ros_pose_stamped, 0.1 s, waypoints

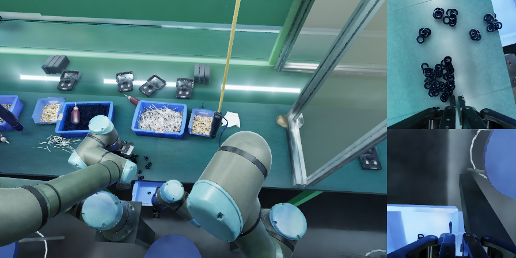R 83 181 -57, 3 34 -94, -100 0 -3, 7. L 264 347 16, 0 0 -100, -96 27 0, 6. Camera -140 8 1002, 51 1 -86, 5 -100 1
right_pose: {position: {x: 0.0831, y: 0.1812, z: -0.0573}, orientation: {x: -0.700, y: 0.693, z: 0.111, w: 0.134}}
right_gripper: {position: 0.0072}
left_pose: {position: {x: 0.2641, y: 0.3466, z: 0.0156}, orientation: {x: -0.604, y: 0.797, z: 0.000, w: 0.001}}
left_gripper: {position: 0.0060}

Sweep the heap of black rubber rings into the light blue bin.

right_pose: {position: {x: 0.0833, y: 0.1814, z: -0.0579}, orientation: {x: -0.699, y: 0.693, z: 0.110, w: 0.135}}
right_gripper: {position: 0.0000}
left_pose: {position: {x: 0.2550, y: 0.3197, z: 0.0146}, orientation: {x: -0.599, y: 0.801, z: 0.002, w: 0.000}}
left_gripper: {position: 0.0067}
